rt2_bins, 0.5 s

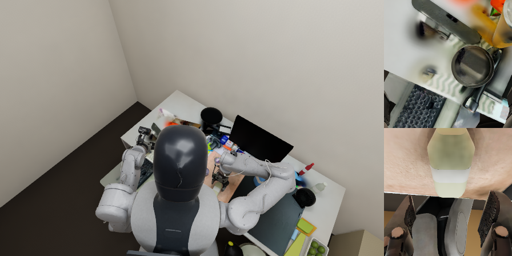R 262 -215 64, -31 14 -94, -42 -91 0, 72. L 459 241 231, 80 -12 -58, -16 -99 -2, 121. Camera -171 -49 1332, 57 3 -82, 9 -100 3

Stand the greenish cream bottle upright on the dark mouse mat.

0 127 129 111 129 128 128 104 128 128 128 128 128 128 0
